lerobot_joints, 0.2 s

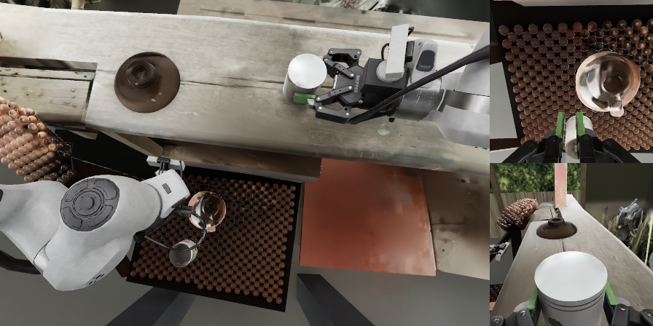R joints -45 70 52 -105 55 138 -143, 633 -113 378, 20 97 -14, 98 -20 0, 69. L joints -21 46 1 -139 19 184 -32, 374 180 160, -3 0 -100, -9 -100 0, 18. Camera 384 -21 800, 19 3 -98, 4 -100 -2
{"right_j1.pos": -45.1, "right_j2.pos": 70.5, "right_j3.pos": 52.2, "right_j4.pos": -104.7, "right_j5.pos": 54.7, "right_j6.pos": 137.8, "right_j7.pos": -142.9, "right_grip.pos": 76, "left_j1.pos": -21.3, "left_j2.pos": 46.5, "left_j3.pos": 1.4, "left_j4.pos": -138.8, "left_j5.pos": 18.9, "left_j6.pos": 184.2, "left_j7.pos": -32.1, "left_grip.pos": 19}

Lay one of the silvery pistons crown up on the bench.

{"right_j1.pos": -43.2, "right_j2.pos": 73.0, "right_j3.pos": 51.0, "right_j4.pos": -102.5, "right_j5.pos": 54.0, "right_j6.pos": 137.1, "right_j7.pos": -143.5, "right_grip.pos": 31, "left_j1.pos": -23.9, "left_j2.pos": 54.2, "left_j3.pos": 2.9, "left_j4.pos": -132.8, "left_j5.pos": 17.7, "left_j6.pos": 187.4, "left_j7.pos": -33.8, "left_grip.pos": 19}
